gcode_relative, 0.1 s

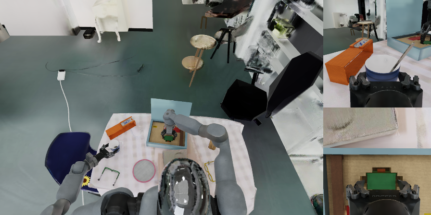R 562 1 32, 1 0 -100, 10 99 0, 82. L 465 414 66, 76 -55 -34, -59 -81 0, 74. Camera -114 61 1258, 63 0 -78, 2 -100 1

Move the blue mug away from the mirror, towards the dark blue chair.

T1 G91 G1 X-0.6 Y0.1 Z-2.1 A0.0 B0.0 C0.0 S83.0
T2 G91 G1 X0.1 Y-0.2 Z-1.2 A0.0 B0.0 C0.0 S33.9
